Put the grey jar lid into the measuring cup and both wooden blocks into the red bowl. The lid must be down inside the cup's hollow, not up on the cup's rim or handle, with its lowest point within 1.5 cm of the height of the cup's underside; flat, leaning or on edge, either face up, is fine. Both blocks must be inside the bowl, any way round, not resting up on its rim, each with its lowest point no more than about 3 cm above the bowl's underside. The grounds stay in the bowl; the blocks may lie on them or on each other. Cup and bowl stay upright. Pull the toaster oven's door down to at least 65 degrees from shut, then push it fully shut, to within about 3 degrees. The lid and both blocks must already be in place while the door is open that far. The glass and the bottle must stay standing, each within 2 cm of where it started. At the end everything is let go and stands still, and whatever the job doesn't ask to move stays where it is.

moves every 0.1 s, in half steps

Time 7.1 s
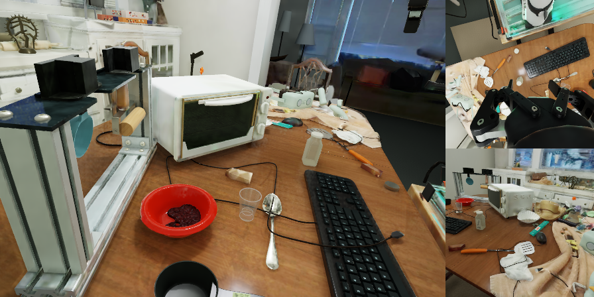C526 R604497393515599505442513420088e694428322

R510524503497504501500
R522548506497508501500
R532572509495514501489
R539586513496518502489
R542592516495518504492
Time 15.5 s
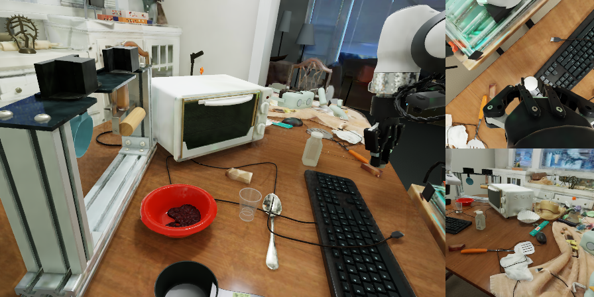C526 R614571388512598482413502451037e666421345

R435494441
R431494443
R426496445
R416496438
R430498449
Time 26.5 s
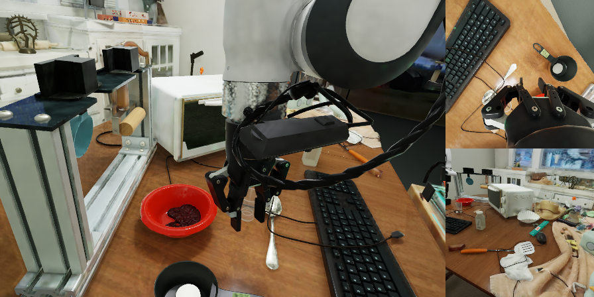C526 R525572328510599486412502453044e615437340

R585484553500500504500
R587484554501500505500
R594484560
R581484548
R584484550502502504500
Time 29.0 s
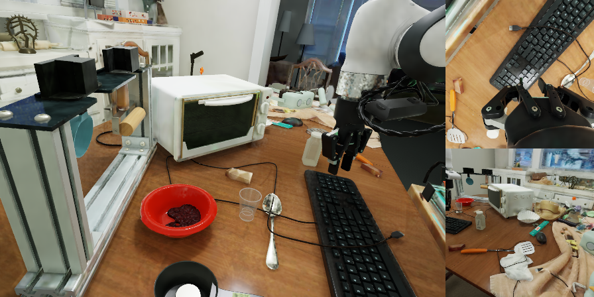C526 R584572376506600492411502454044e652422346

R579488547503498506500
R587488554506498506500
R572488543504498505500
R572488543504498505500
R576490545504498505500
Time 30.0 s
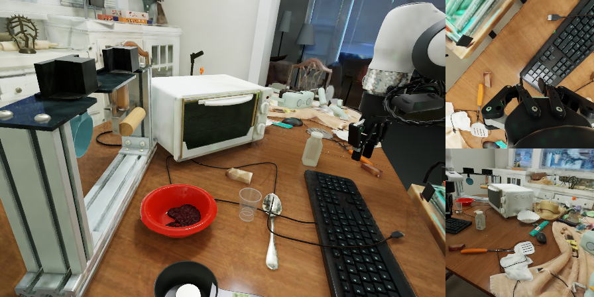C526 R607571396504600495411502455044e664421347

R566492537504498505500
R568492538503498506500
R570492539503498506500
R579492547506498506500
R565492536506498506500
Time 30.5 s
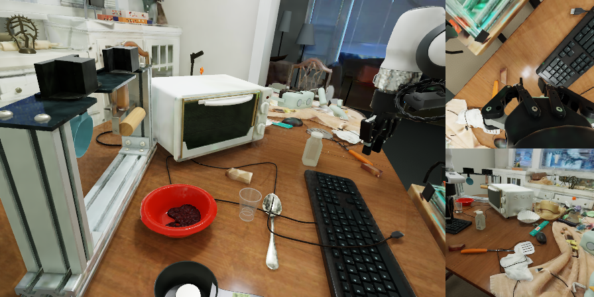C526 R619571406504600496411502455044e667421347

R565498536506498506500
R566504537505498508500
R574510544504498505500
R561510534
R549532527
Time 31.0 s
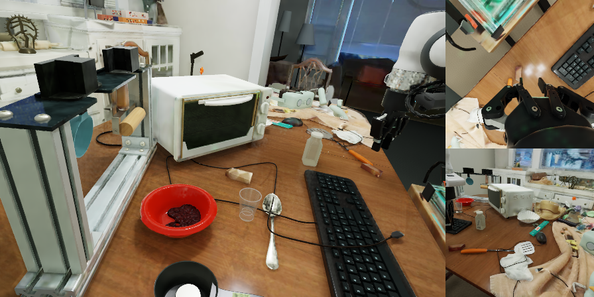C526 R630572414501600498411500455044e668421349

R536550521503498502500
R531560518
R528562512
R523554509
R515546509
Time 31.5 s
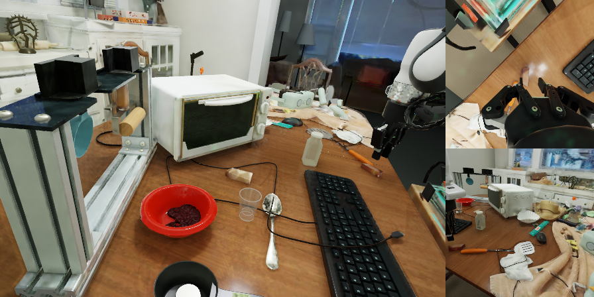C526 R635581417500600499411499455044e659423357

R509536508
R508530507
R504526505
R501524503
R501522503
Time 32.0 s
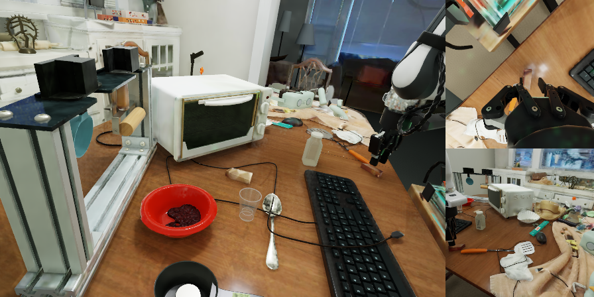C526 R635586417500600499411500455044e651425362

R505520503
R507514504
R509508505
R507504504
R507500504
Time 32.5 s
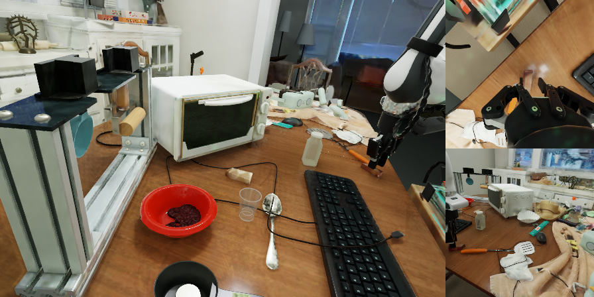C526 R635588417501600499411500454044e647426364

R505500503
R505498503
R504500500
hold
hold
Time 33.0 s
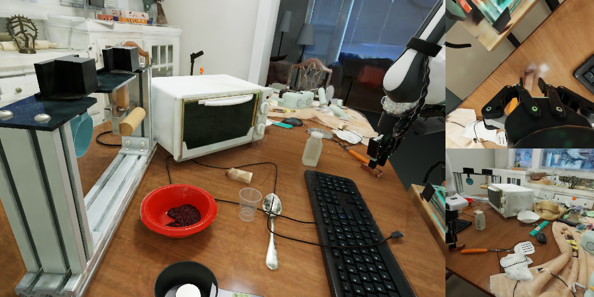C526 R636588418500600499411500455044e647426364

hold
hold
R502500497
hold
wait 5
R500514500
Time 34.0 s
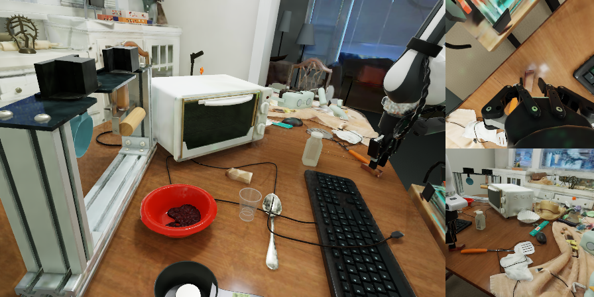C526 R636589418500600500411500455044e647427365

R500528500502504501500
R502534501
R502536504
R499526509
R496518511
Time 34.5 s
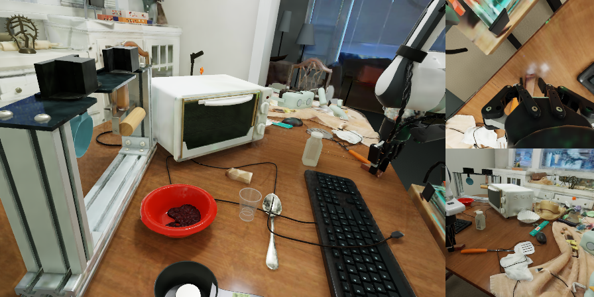C526 R637593416500600500410500456044e644429369

R493510512500500500460
R494506510500500500460
R494504510500500500460
R494504510499500502469
R493504508499500502478
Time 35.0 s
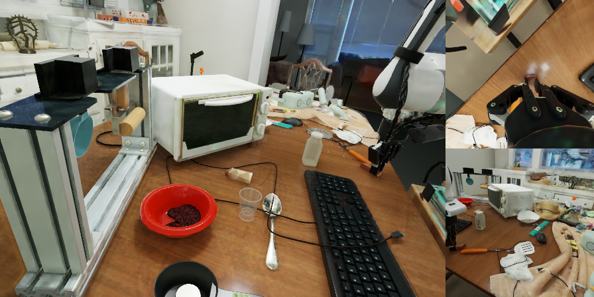C526 R637593417500600501410500456021e643429370

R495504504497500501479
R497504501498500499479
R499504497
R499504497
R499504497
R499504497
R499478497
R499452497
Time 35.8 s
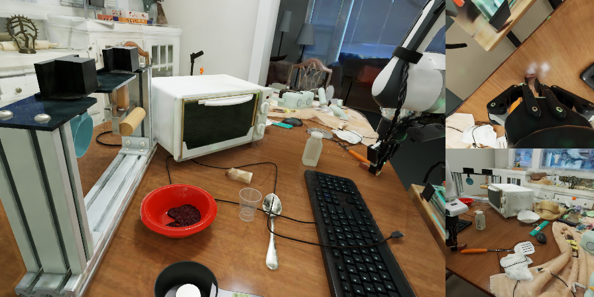C526 R637593419501600500411501455021e644429369

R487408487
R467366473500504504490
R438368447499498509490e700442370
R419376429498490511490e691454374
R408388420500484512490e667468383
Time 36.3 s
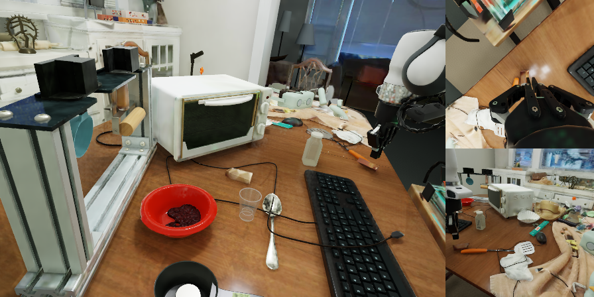C526 R633581420506600500413505451012e656423359

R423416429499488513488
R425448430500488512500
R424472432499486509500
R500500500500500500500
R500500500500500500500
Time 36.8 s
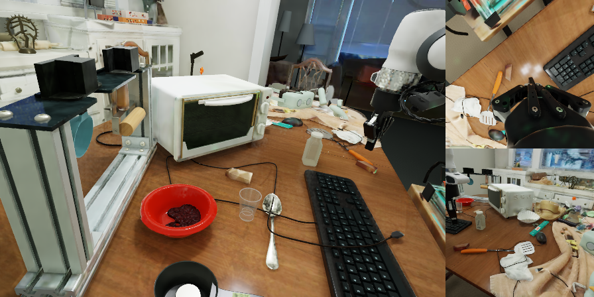C526 R621572413501600501418502443000e667421350

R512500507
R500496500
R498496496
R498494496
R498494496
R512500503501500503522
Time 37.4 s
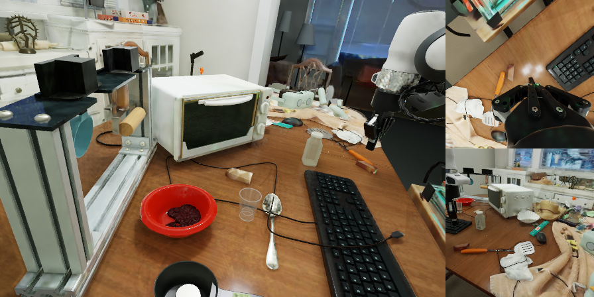C526 R622572414502600500417502444002e667421351

R527504509501502503522
R551514521500504504538
R567524528501506505529
R564526526501506505520
R548538517501506505511
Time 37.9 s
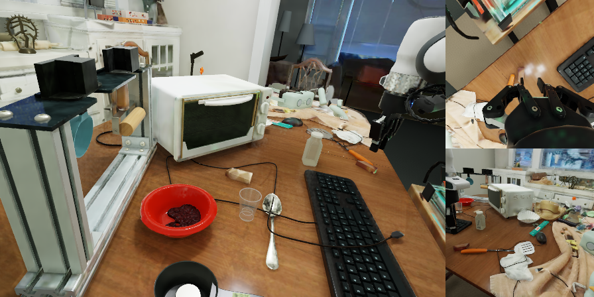C526 R632575419501600500415501447041e666422354

R528546507
R515550502
R509548501
R510544503
R509530505
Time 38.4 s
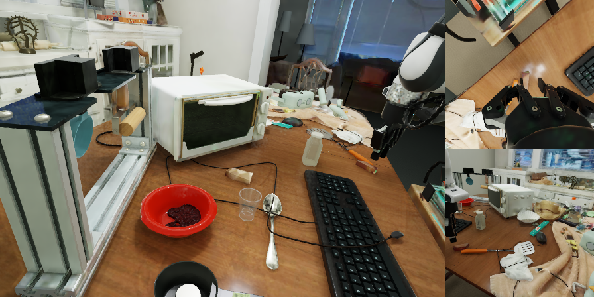C526 R635582419498600499414498448042e656423359

R505524508
R500520507
R497518505
R499520506
R503520506
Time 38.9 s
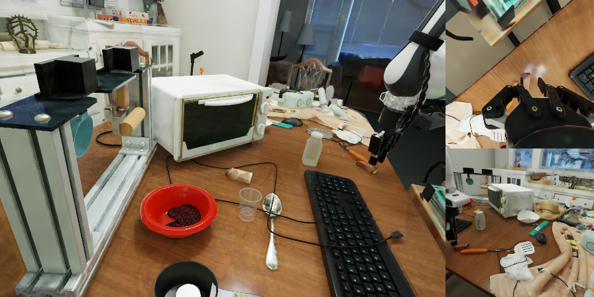C526 R635586419499600499415498448042e648425362

R505516508
R505510508
R505504508
R503500506
R503498506
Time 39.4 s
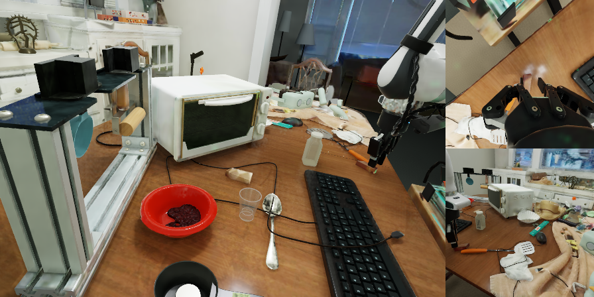C526 R635588419499600499415499447042e645427363

R501498505
hold
hold
hold
hold
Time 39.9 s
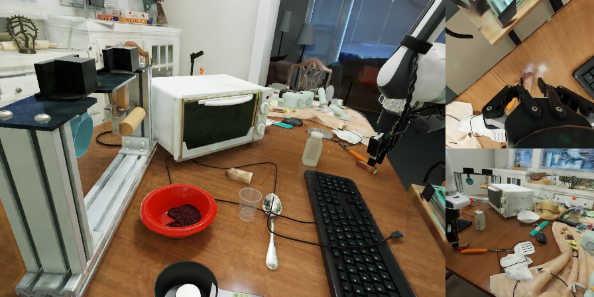C526 R635588420499600501415499448042e645427364

hold
R502510497
R504518498
R505522499
R505524503
R503524506
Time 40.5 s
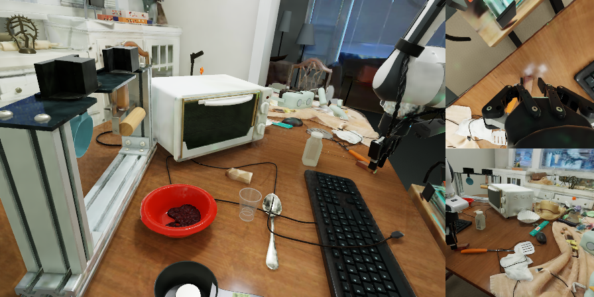C526 R636590419499600501415499448042e643428366

R499518509
R497518510
R497518510
R495514509
R497510510
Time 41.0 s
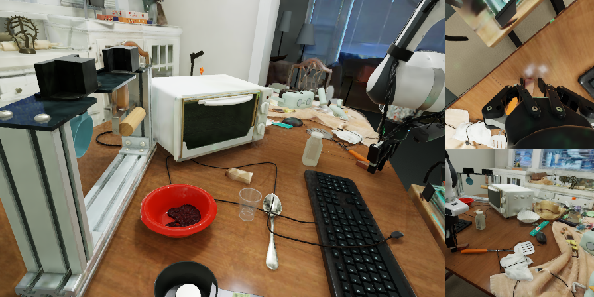C526 R636593419499600500415499448042e640430368

R497506510500498500460
R495502509500498500460
R495502509500498500462
R495500509500500500471
R496502507500500500478
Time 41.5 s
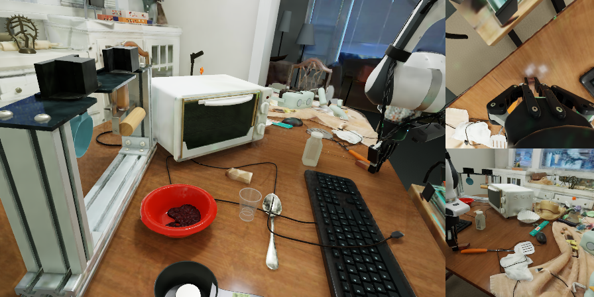C526 R636593419499600501415500447022e640430369

R498502503500500500478
R499502502500500500478
hold
hold
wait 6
R501476498
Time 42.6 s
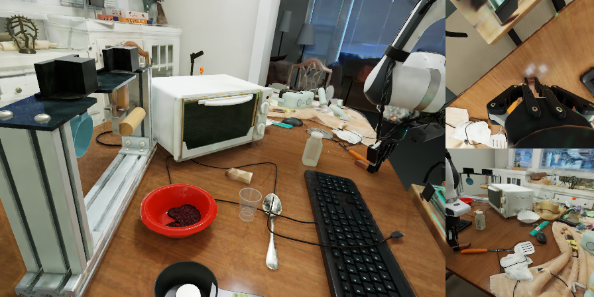C526 R636593420499600501415500447022e640430369

R501450498
R488406488
R468368467497504505490
R439370438495498509490e732438382
R441390430494500510490e711450399
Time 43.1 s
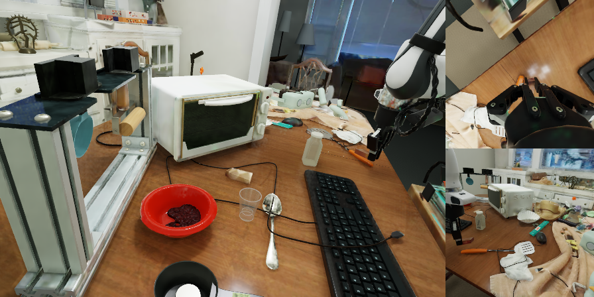C526 R636585425504600502417504444022e647426363

R431398420496494511490e692464402
R424408416497490510490e665476409
R438432428497492510490
R435458429498492508490
R431478429497490505490
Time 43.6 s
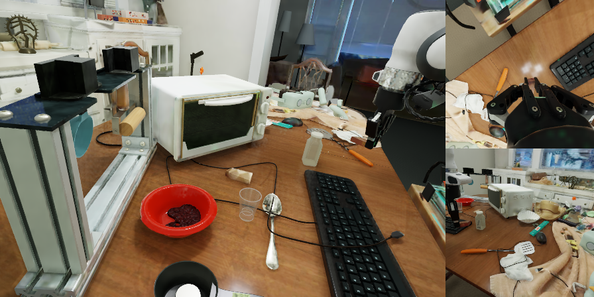C526 R623571416500600502422501438022e668421351

R420490423496486502490
R435494434496488500490
R434494435496490500490
R434496435496490500490
R424496432496488500490
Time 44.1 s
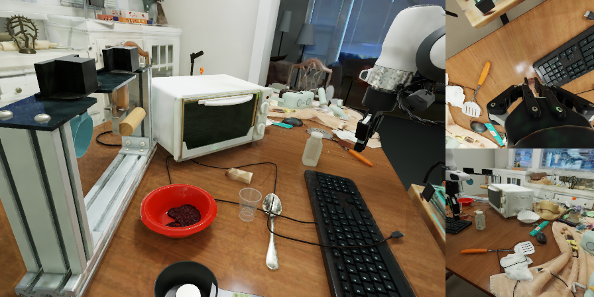C526 R609571407498600502429500430022e667421351

R438496444497492498490
R436498448497490498490
R433500449498490496490
R426500445498488496490
R440502453498490496490
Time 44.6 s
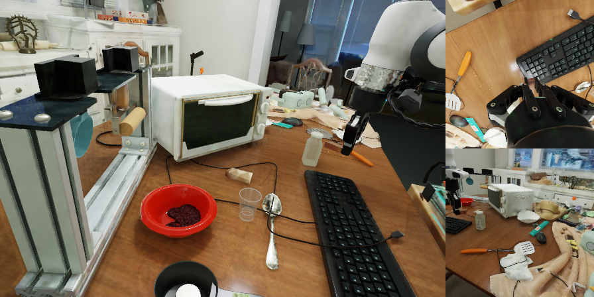C526 R596570398497600502436500423022e662421350

R438502452498490496490
R435502452498490496490
R427500447498488496490
R440500455499490495490
R439502454499488495490
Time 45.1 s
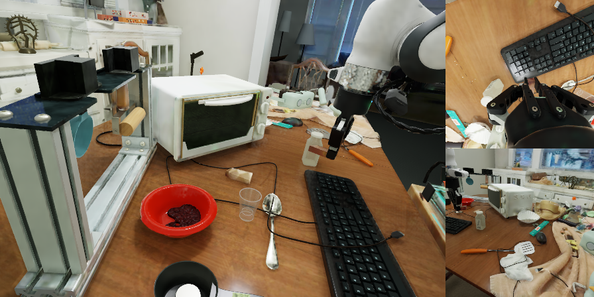C526 R583570391497600502443500418022e654422350

R437502453499486495490
R428502448499486495490
R442500456497488494490
R439502457497486494490
R437500458499484495490
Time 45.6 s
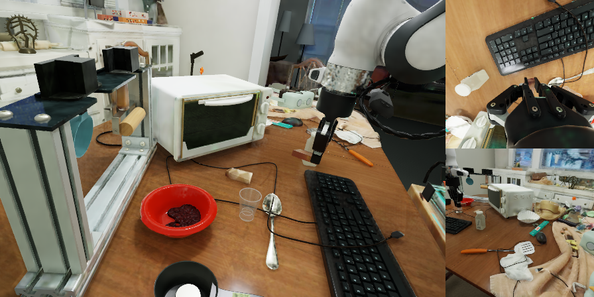C526 R570570383497600502451500413022e646423348

R428500453498484496490
R443500459498486496490
R441500458499486495490
R438500456499486495490
R429500451499484495490
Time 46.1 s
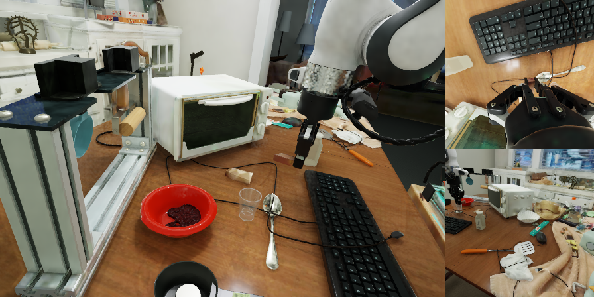C526 R557570376497600501460500409022e638425346

R443500459499486495490
R440500460499486495490
R437500458499486495490
R427498455499484495490
R442498461499488495490
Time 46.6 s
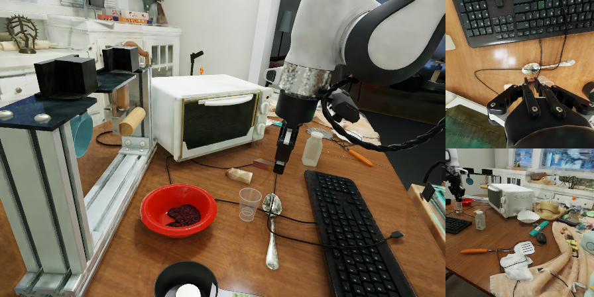C526 R543570368497600501469500405022e630428344

R440498460500486496490
R436498460500486496490
R427498455500484496490
R441498463500488496490
R439498462500486496490
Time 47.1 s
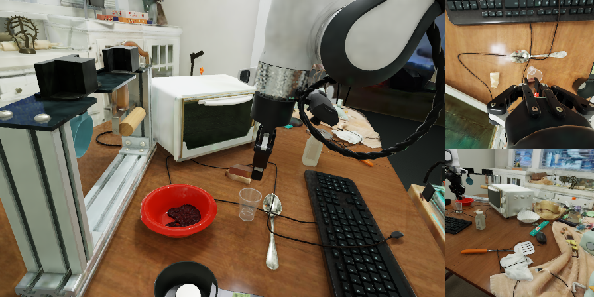C526 R530570360497600501477500403022e623432341

R436498460501486494490
R426496456501484494490
R438496463501486494490
R436496462500486496490
R434498463500486496490
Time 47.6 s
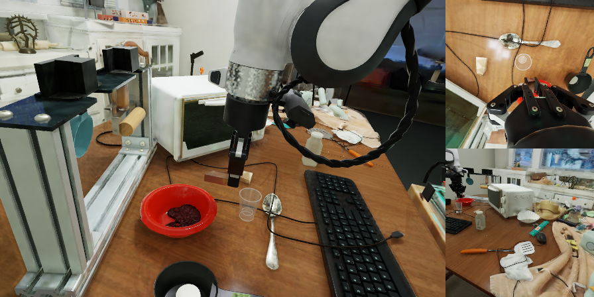C526 R518570353497600500487500401022e616437339

R425496458500484496490
R439496466501488494490
R439502466503486495490
R442506468503486495490
R444508469503486495490
